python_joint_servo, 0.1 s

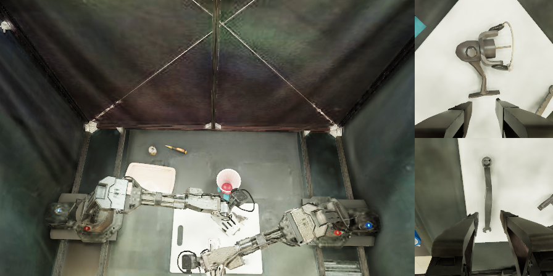R joints 20 33 -19 2 85 17, -166 -31 86, 3 -18 -98, 100 5 2, 29. L joints -1 27 -10 -6 60 -42, -30 -51 86, -9 -20 -97, -72 -66 21, 26. Camera -219 12 1239, 44 1 -90, 2 -100 0
right.servo_j([0.341, 0.584, -0.338, 0.028, 1.487, 0.299])
right.gripper.move(0.029)
left.servo_j([-0.017, 0.478, -0.169, -0.112, 1.041, -0.729])
left.gripper.move(0.026)

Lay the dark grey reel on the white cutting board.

right.servo_j([0.338, 0.572, -0.350, 0.028, 1.501, 0.301])
right.gripper.move(0.030)
left.servo_j([-0.017, 0.476, -0.171, -0.110, 1.042, -0.735])
left.gripper.move(0.027)
